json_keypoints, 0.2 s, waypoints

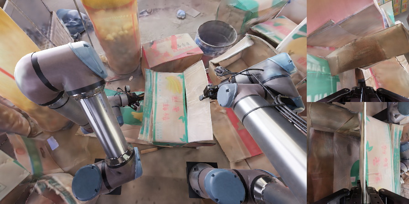R 374 -229 380, 1 58 -82, 3 82 58, 5. L 486 40 179, 37 -86 -34, -16 -42 89, 0. Camera 82 0 945, 42 3 -91, 3 -100 -1
{"right": {"points": [372.7, -298.1, 478.4, 373.7, -239.4, 373.0, 374.5, -218.7, 387.5]}, "left": {"points": [442.2, 143.8, 220.0, 484.4, 35.7, 187.7, 487.6, 44.3, 169.6]}}

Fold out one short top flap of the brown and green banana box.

{"right": {"points": [373.0, -298.2, 478.7, 374.0, -237.3, 374.8, 374.6, -221.0, 386.3]}, "left": {"points": [422.3, 120.4, 217.4, 480.7, 19.2, 188.4, 483.6, 27.9, 170.6]}}
